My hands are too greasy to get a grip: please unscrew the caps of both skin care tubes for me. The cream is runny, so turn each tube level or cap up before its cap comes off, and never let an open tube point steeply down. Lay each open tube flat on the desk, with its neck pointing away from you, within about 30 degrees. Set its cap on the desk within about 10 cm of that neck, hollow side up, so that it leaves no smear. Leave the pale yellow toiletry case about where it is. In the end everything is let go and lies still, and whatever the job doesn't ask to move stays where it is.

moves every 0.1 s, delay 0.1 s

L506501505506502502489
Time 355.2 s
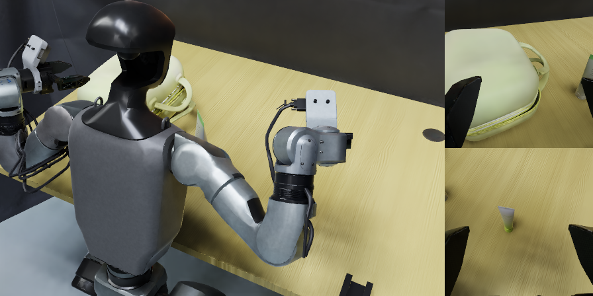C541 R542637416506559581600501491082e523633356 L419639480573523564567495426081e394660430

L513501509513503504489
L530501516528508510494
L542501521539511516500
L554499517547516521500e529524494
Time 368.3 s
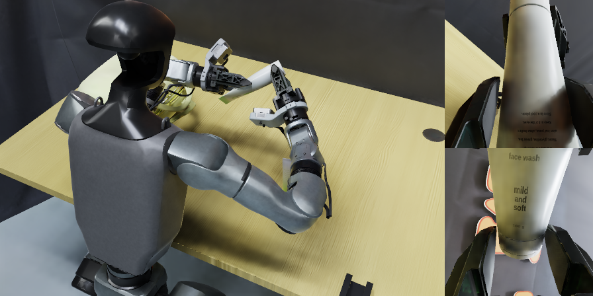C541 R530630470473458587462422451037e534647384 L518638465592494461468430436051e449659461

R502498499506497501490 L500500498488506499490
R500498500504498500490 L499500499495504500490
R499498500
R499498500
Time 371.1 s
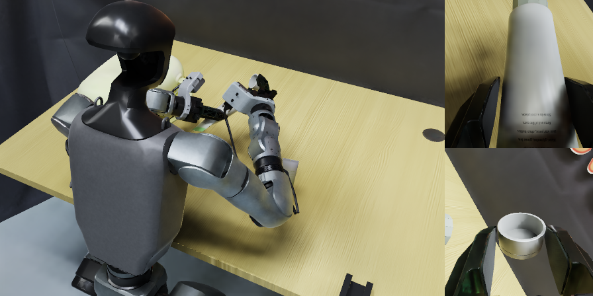C541 R519653491493498600561421502037e524661399 L499674483582546532553458426051e431672449

R467577512467496548490 L465541504521467521490
R467580508469495545490 L464534497519472518490
R468578505471495542490 L464528492517478515490
R477568502479497530490 L475523493512486508490
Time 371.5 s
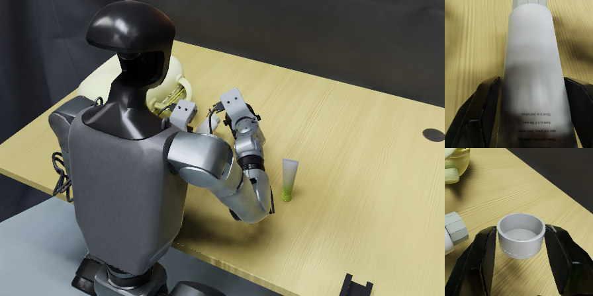C541 R508678496482527594592472526037e515666406 L486691482550554567583491445051e426677434

R483558500486498520490 L484522495508491504490
R490540498493498511490 L492518499505495501490
R493527498497498506490 L495514499503498500490
R494516498499498503490 L497509500
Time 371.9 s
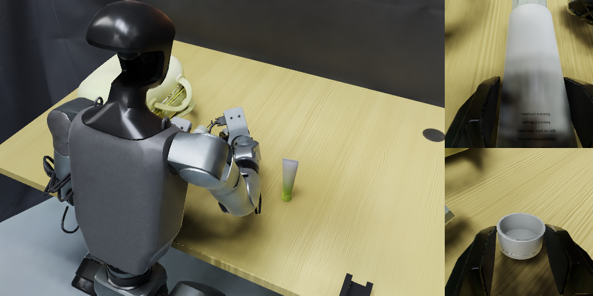C541 R505697496475537589596498528037e510667410 L481699481540551576589500454051e421677427

R493511499499497502490 L497508499
R493508499 L498507499
R493507499 L497507499
R493506498 L497506499
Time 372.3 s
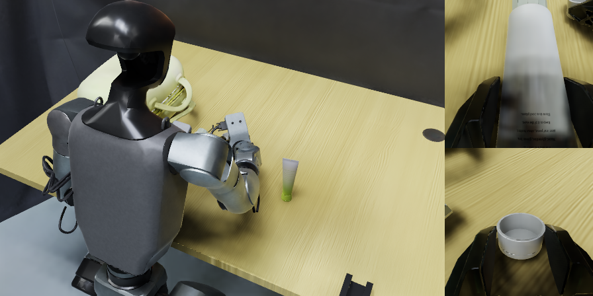C541 R505700497474537589596499528037e509666412 L481701481540550577589500454051e421677426

R493507497 L497507498
R493507497 L496506497
R493507497 L496506497
R494507497 L496505497
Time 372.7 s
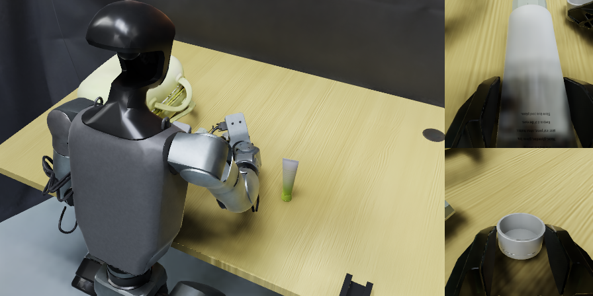C541 R505700497473535590596499529037e509666412 L481701481540549578589499454051e421677426

R494506497 L496505497
R493506496 L496505497
R493506496 L496505497
R494506496 L497504498
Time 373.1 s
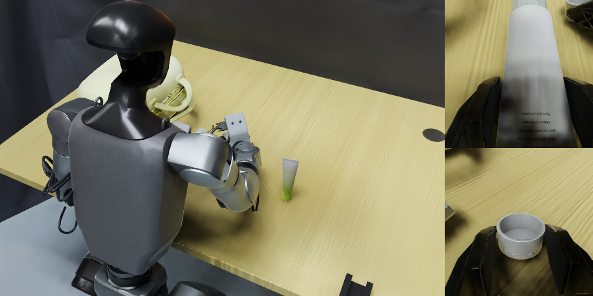C541 R504700497473535590596499529037e509666412 L481701481540548578589499454051e421677426

R495506497 L498504498
R497505497 L499503498
R498505497 L499503498
R499504498 L499503498
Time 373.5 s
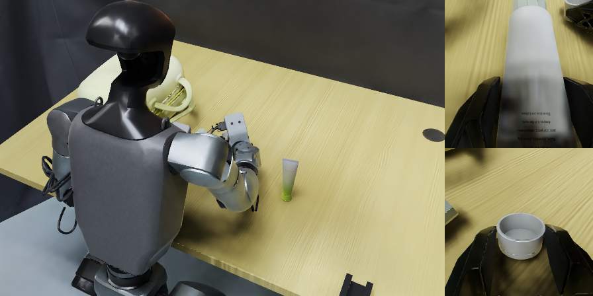C541 R504700497472535589595500530037e509666412 L481701481540548578589499454051e421677426

R499504498 L499503498
R500503498 L499503498
R500503499499500500518 L499503499499500501518
R500503499499500500518 L499503498499500501518
R501502499500501500514 L499503499499500501514
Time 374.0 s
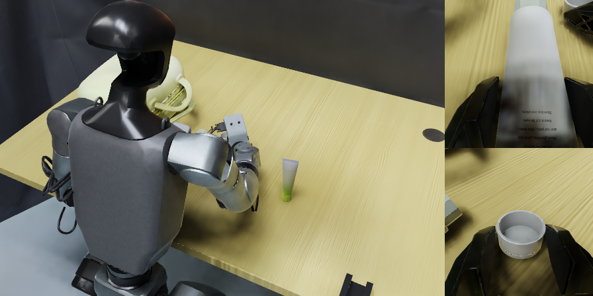C541 R503702496471537588595501531046e509666412 L480702481539549578589500455059e420677426

R502495503503501499500 L501498500
R502494503 L501498500
R502495502 L501498500
R501495502 L501498501
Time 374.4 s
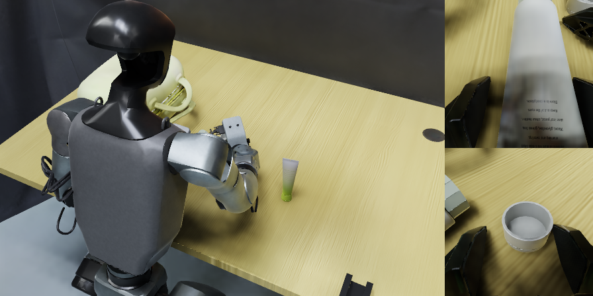C541 R502703495471538588595501531053e509667412 L479703480539550577589501455067e420677426

R503486497 L501495500
R504478492 L501493500
R508457483501497497500 L500485500
R509440477501495494500 L500480499
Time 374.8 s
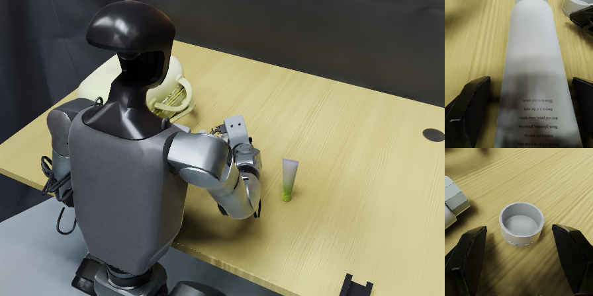C541 R504699493472539588595499531053e512667408 L480702480540551576589501454067e420677426

R513427476501485483500 L500476499
R514425478500477473500 L501475500
R521430478499472464500 L500477501
R521435476498469461500 L498478501
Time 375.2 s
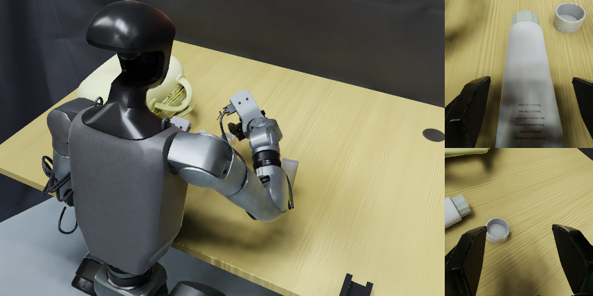C541 R512674485467546582584473548053e525659402 L480695479540551576588501453067e421677426

R523445473498468458500 L497482501
R525452471499467456500 L497483501
R524465467499466455500 L497488501
R527473465499467454500 L498491501
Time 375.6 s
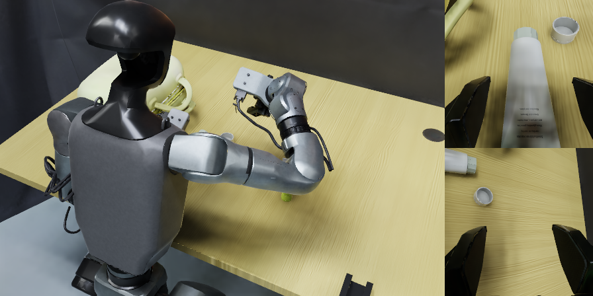C541 R520655475466566567534442574053e537640400 L480690478540551576588502453067e422677427

R525487461499466453500 L498495502
R525495458500466453500 L499496503
R522508454501466453500 L499497503
R521516452501466453500 L499497502
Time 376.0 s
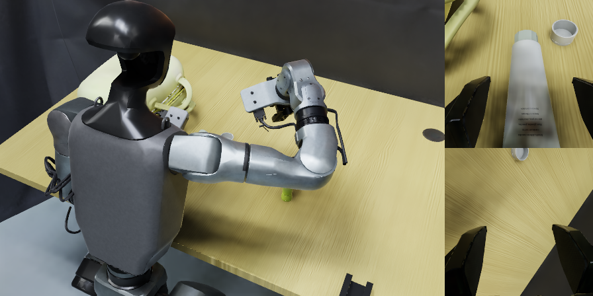C541 R529653460484583554467444576053e539629391 L479689478540551576588502452067e422677427

R516524451502465454500e487473450 L500497502
R515527453503464454500e485497451 L500497502
R512521463504468458500 L500498502
R515510476509473462500
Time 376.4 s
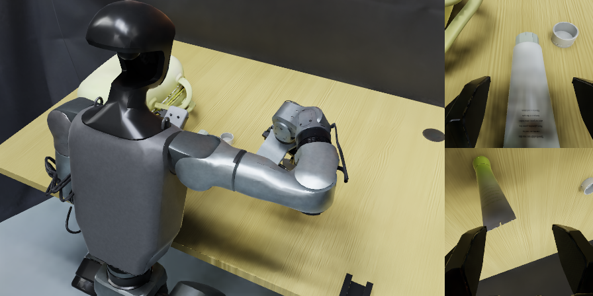C541 R533668439504588547419475553053e535626374 L479688478540550577588501453067e423677427

R518504484506483470500
R517505485501491478500
R513501491500497488500
R509500495500500495500
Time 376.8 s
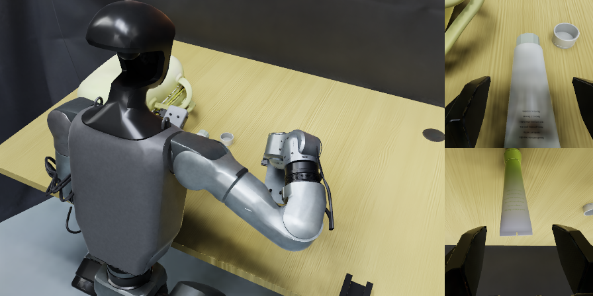C541 R535671434518581556405499532053e530639367 L479688479540550577589501454067e423677427

R507498498
R506499498
R505498499
R506498499
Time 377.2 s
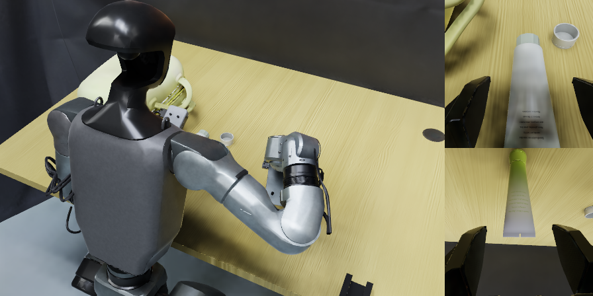C541 R536671433520580557405502531053e530640366 L479688479540550577589501454067e423677427

R504499499
R502500499
hold
hold
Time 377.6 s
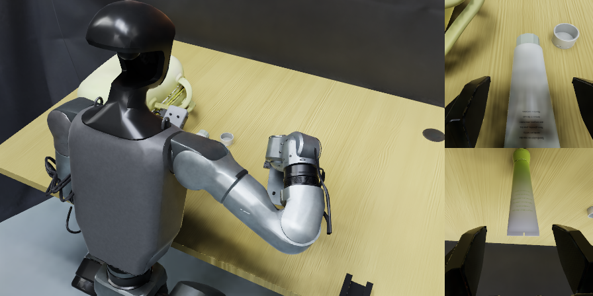C541 R537671433521580556405502531053e530639366 L479688479540550577589501454067e423677427

hold
R501504503
R501508506
R502520512501500500500
R502529517502501501500
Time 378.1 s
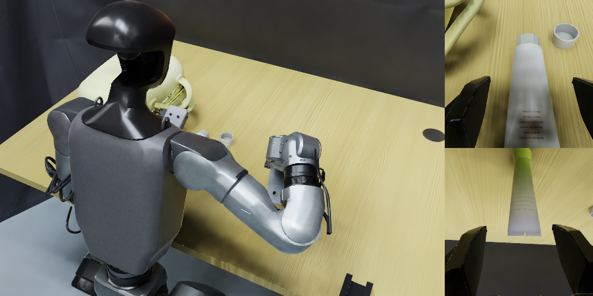C541 R538672434521579557405502532053e530641368 L479688479540550577589501454067e423677427

R503533519
R504533518501500499500
R504529514
R504524511
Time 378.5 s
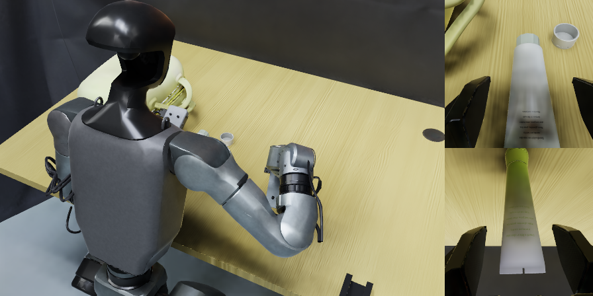C541 R539682441520578560406499534053e529649372 L479688479540550577589501454067e423677427

R503516508e503499504
R501511505e504495502
R499505503
R498502502
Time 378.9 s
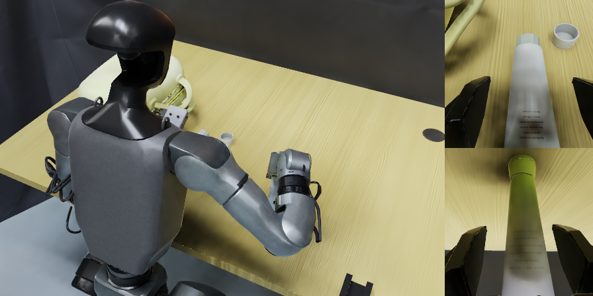C541 R540688443521578559406500534053e528651373 L479688479540550577589501454067e423677427

R498500501500499500460
R499500501500499500460
R498500501500499500462
R498500501500499500469
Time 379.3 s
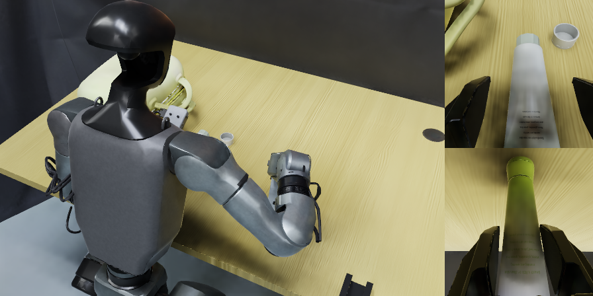C541 R540688444521578559406499534032e528651373 L479688479540550577589501454067e423677427

R498500501500499499469
R499500501500499499470
hold
hold
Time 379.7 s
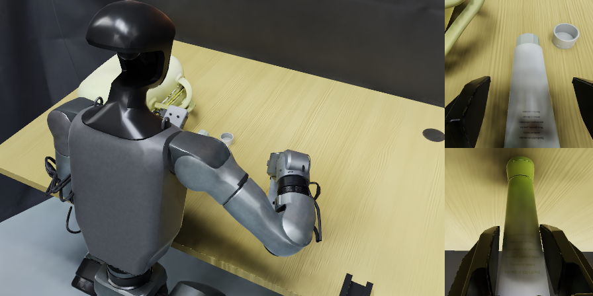C541 R540688444521578559406500533032e529651373 L479688479540550577589501454067e423677427

hold
hold
R499489500 L503498499504501501483
R500479500 L505496499508502502483
R497458503501502504490 L511491498518506504490
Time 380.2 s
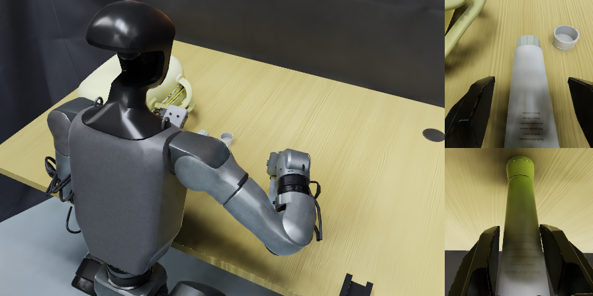C541 R540687444521578559405501533032e529649374 L480687479540548578589501454055e422677428

R496444505502503507490 L515488497525508506500
R488452512504510521490 L518484496530510507500
R481468517505518533490 L519483495531510507500
R478486521503526544490 L519483494532511507500
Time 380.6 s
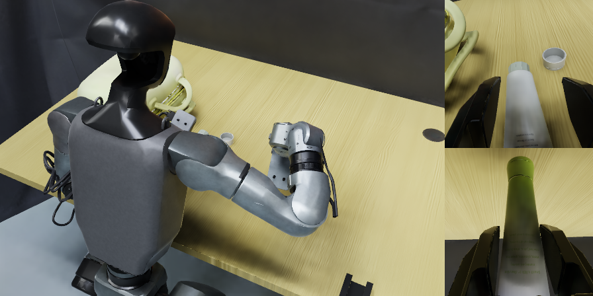C541 R538670447517578560408490539032e534642378 L485682478545527585583521449050e420676432

R479496519499529549490 L519483494532511507500
R481502515493530551490 L519483494532511508500
R482503512489529552490 L519483494533510508500
R482502509486528552490 L518484494533510508500
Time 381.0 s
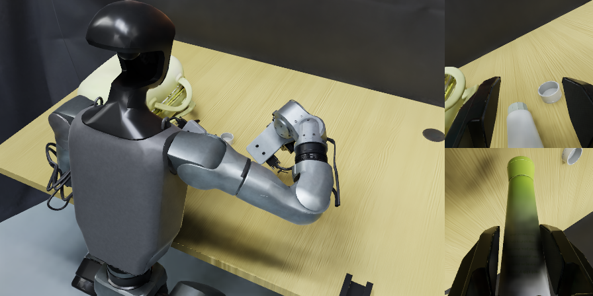C541 R532668454493582557444450566032e536641384 L492676476556499583573547451050e421675439

R481500507484526552490 L517484494533510508500
R481496506483525552490e502499512 L517484494533510507500
R482493506483524552490e502497509 L518484494533510507500e506494516
R485490506483523552490 L518484494533510507500e507493516
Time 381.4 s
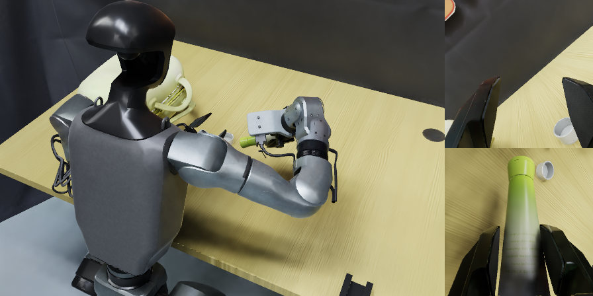C541 R526668456460578548501448585032e536643389 L499670475568474569562570465050e423672447

R486486508484523553490 L518484495533510508500
R491482509485523553490 L518484495533510508500
R494479508485523552490 L518485495533509508500
R500477508486524551490e499502500 L518486494533509508500
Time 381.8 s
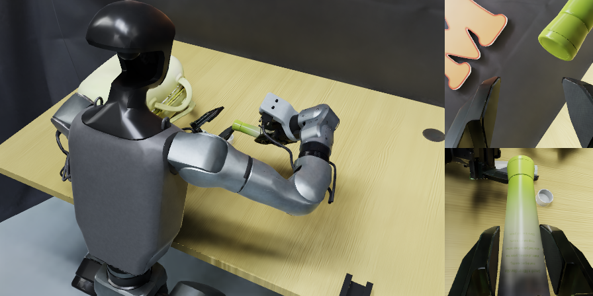C541 R521666458433555549549484585032e536645391 L506664473578458546553584488050e426669454

R503477508486524551490e499502498 L517486495533510507500
R507479506485523552490 L517487496532510507500
R508480503484521553490 L517487497531509507500
R510480499485518552490 L514489498527507507500
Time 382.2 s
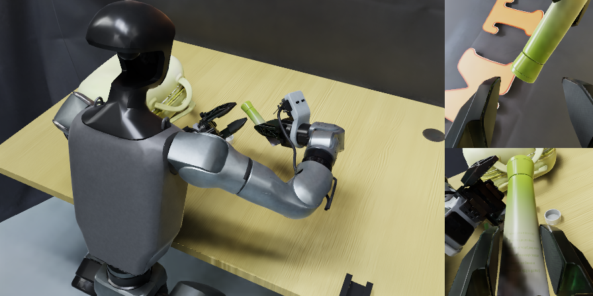C541 R522662460426527562567529568032e535647391 L512659470585452520547588511050e430664461

R510481496485516551490 L511491500523505506500
R508482494488511545490 L507494502516503504500
R506482493491508539490 L505495503512502502500
R504484495495504527490 L502496505507500501500
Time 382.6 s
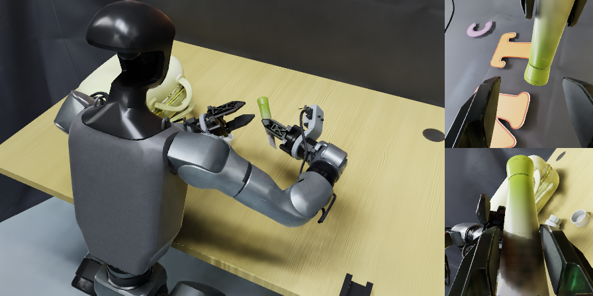C541 R525659459434498575544580541032e533650388 L517656468590456498543585531050e433658465

R503486496498503518490 L501496506504499500500
R502489499500501510490 L500496506503498499500
R501490500502501505490 L500495507502498499500
R501491501503500503490 L500495507502498499500
